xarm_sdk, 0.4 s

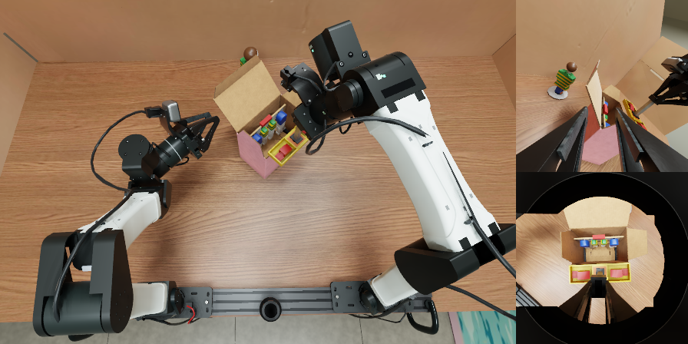R 361 -70 265, 31 27 -91, 65 -76 0, 20. L 400 133 215, 69 -72 0, -59 -56 58, 39. Camera 55 32 784, 35 -1 -94, -3 -100 0
right.set_servo_cartesian([360.8, -70.5, 265.3, -179.9, -24.2, 40.3])
right.set_gripper_position(179)
left.set_servo_cartesian([400.0, 133.3, 215.0, 90.1, -54.7, 43.5])
left.set_gripper_position(354)

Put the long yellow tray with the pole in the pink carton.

right.set_servo_cartesian([381.9, -54.1, 264.7, -180.1, -24.1, 40.3])
right.set_gripper_position(66)
left.set_servo_cartesian([399.9, 133.3, 215.0, 90.1, -54.7, 43.5])
left.set_gripper_position(361)
